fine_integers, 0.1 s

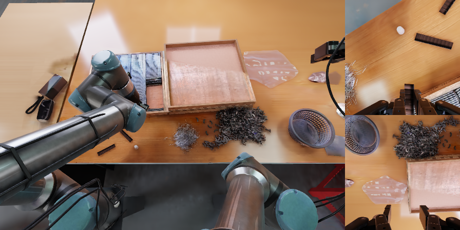R 367 -372 426, 47 -1 -88, 2 100 -1, 48. L 379 170 81, -12 -19 -97, 43 87 -22, 17. Camera 48 24 787, 42 1 -91, -1 -100 -2
36688,-37177,42648,247,26490,-135,4838,37860,16957,8055,-7031,-29714,3286,1715

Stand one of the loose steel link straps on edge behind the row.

36689,-37178,42651,246,26490,-135,4821,39070,17728,8408,-7245,-28815,5792,47
